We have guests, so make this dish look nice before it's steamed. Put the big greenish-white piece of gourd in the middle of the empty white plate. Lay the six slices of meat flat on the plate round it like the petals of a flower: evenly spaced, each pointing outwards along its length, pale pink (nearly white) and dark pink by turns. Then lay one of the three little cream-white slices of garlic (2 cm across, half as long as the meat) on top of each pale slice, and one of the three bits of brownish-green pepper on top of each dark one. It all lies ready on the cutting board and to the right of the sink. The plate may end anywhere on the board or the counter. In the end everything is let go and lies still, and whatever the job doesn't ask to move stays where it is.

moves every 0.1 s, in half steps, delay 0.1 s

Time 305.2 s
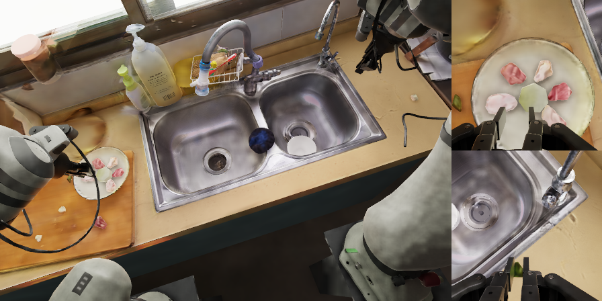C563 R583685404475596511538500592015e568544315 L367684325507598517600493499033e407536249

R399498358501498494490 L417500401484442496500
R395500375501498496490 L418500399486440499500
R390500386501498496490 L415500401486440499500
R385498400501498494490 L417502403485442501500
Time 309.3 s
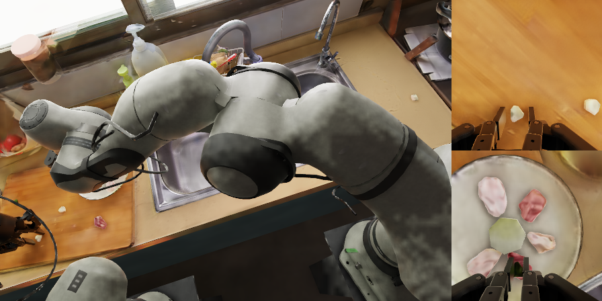C563 R386691332494600508522493597015e499586301 L331696284500600500563500578033e391540244

R498502501502498500514
R498500501502498500510 L500504500
R500502500500500500510 L500502500500500500467
L500500500500500500467
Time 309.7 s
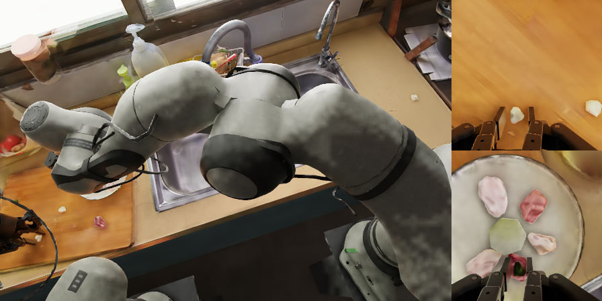C563 R385691332494599509521493598024e499586301 L331697284500600500563500578031e390541244

R502492500 L500498502500500500470
R502480500 L502500500500500500480
R532464495 L503486503500500500484
R562456491500504500500 L503474503500500500484
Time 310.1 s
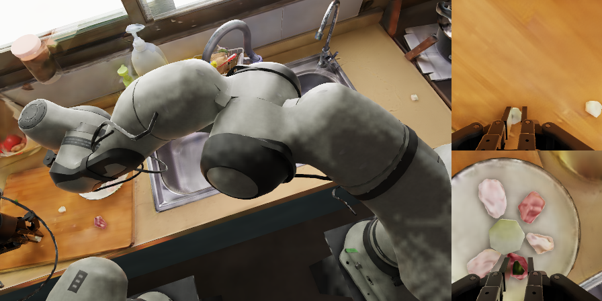C563 R386689333494599509521493597025e501583301 L331697284500600500563500578016e391540244

R608470487500508502500 L525446525502512499484
R635488486500510502500 L544430546505522497490
R653506490500512502511 L572444575507532496490
R650502494500514502511 L585470591509540496490
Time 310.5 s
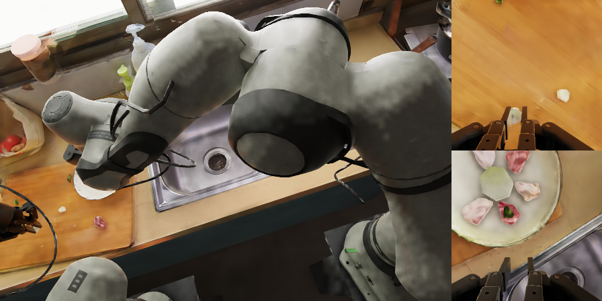C563 R408684331495599509527493596026e513563300 L337686291501600502572498569016e400537243

R647498497498514501508 L594496603511542497490
R648498501498514501500 L590498604513544497490
R646498509500516502500 L588498602513544499490
R644498511500516502500 L588500602515544499490
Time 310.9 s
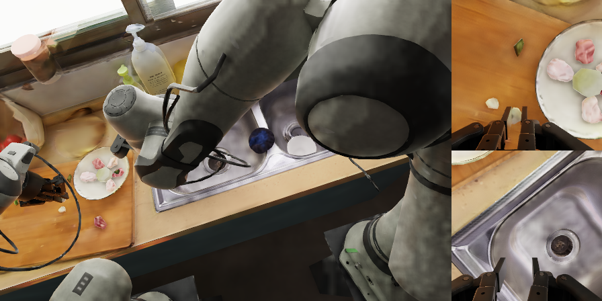C563 R439684332496600509538494592036e530547296 L356684313505600508591492542016e407535247

R641498514500516502500 L588502604515542499490
R640500518498516501500 L584502603513542499490
R640500524498518501500 L569504587510536500490
R638498526498518501500 L555506569510528502490
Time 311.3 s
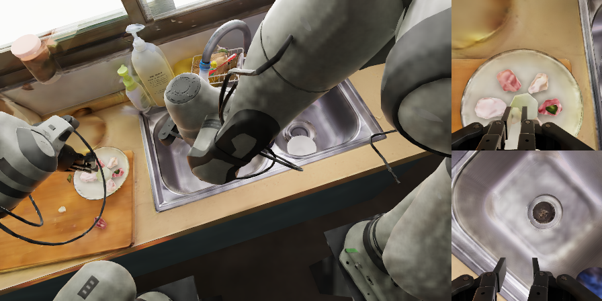C563 R469684336497600508550494586036e544538291 L375684334509598515599490510016e407537252

R637498528500518502500 L526506535506514501490
R637498529500518500500 L511504515502506500490
R636500533500516500500
R633500537500518502500
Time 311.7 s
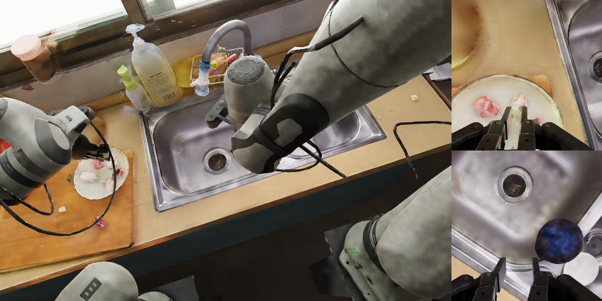C563 R498684343498600508562495578036e556533285 L381685341509598518600491500016e405538255

R633500539501518502500
R633500539502518500500
R632498543502518500500
R633498545502518500500
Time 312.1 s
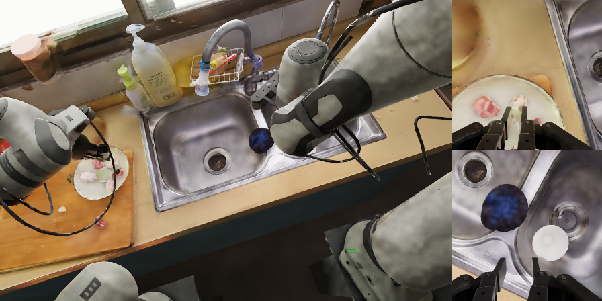C563 R526684352498600509573495568036e564532281 L381685341509598518600491500016e405538255

R633500545501520502500
R629500544501520502500
R628500548503520503500
R628502550504520501500
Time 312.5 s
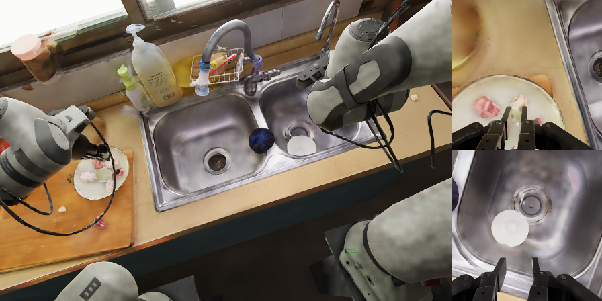C563 R554683362498599511583496556036e570532282 L381685341509598518600491499016e405538255

R630504550504518501500
R628502550505520503500
R627500552507520506500
R626502549507520504500
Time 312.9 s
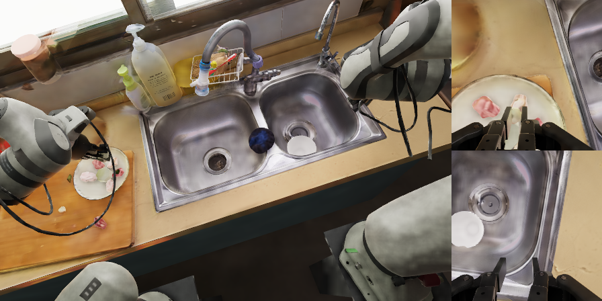C563 R582683373498599515591495542036e573533289 L381685341509598518600491499016e405538255

R626504549507520504500
R628504550507520506500
R624510549508520508500
R622518548510520509500
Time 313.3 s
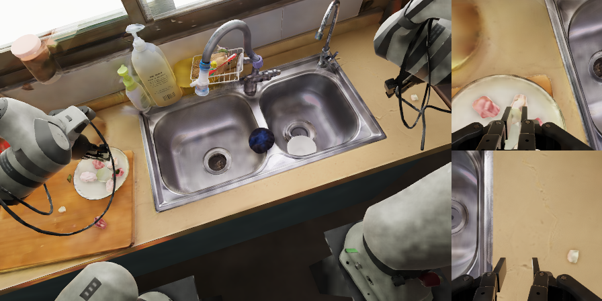C563 R610683383498598521597496526036e575537300 L381685341509598518600491499016e405538255

R596536538509516506500
R573546530507510506500
R535536519505506503500
R512522509
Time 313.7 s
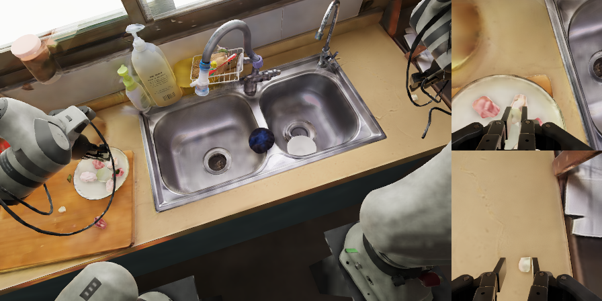C563 R629690390497596526599499515036e579544313 L381685341509598518600491499016e405538255

R496506501
hold
hold
hold
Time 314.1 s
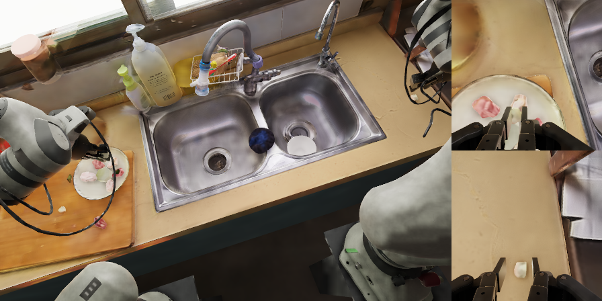C563 R629692391496596528599500515036e580545316 L381685341509598518600491499016e405538255

hold
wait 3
R501506496 L502504500
R501512494500502500500 L505510503
R503522495 L505520503
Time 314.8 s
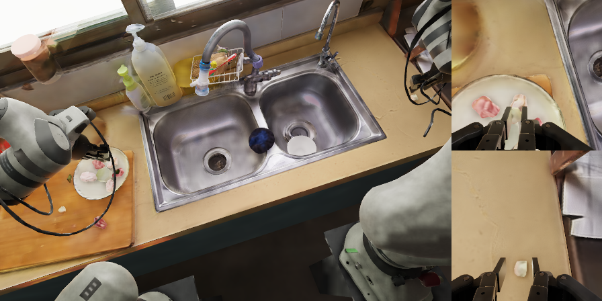C563 R629693390496596528599500514036e581546316 L381685341510598518600490499016e405538255

R502528500 L503526503
R501528502 L500524502
R501524502 L498520501
R501512502 L500510502
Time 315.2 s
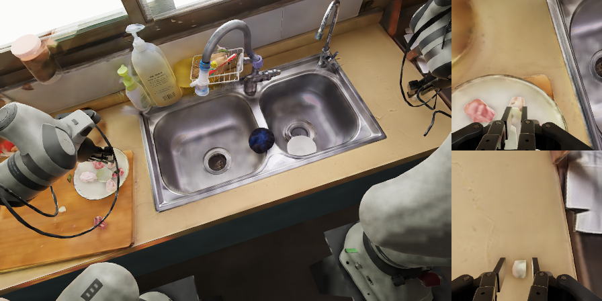C563 R630698389497596527599500514036e582548319 L382690341510598518600490499016e401540258

R501506504 L500506500
R501504504 L500502502502498500514
R500504502 L498500501502498500511
R501502502500502500464 L500502500500498500511
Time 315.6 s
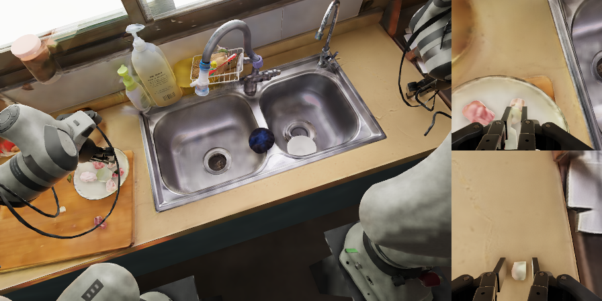C563 R630700389497596527599500514036e582549320 L381691342510598518600490500020e400541259

R501500502500502500464
R501500502500500500468 L500490498
R500500500500500500477 L496480499
R498488500500500502483 L474464489498496500500
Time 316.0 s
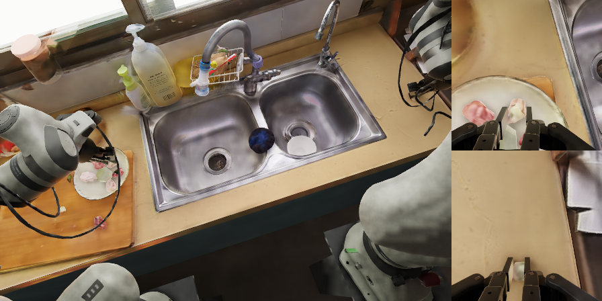C563 R630700390497596528599500513017e582549320 L381690342509598518600490500027e401541258

R494474499500500502483 L453458480496490499500
R464440495498498500483 L416470465492482500500
R435418488497494497490 L395488460490478500500
R392428480495492497490 L377500455490476500500
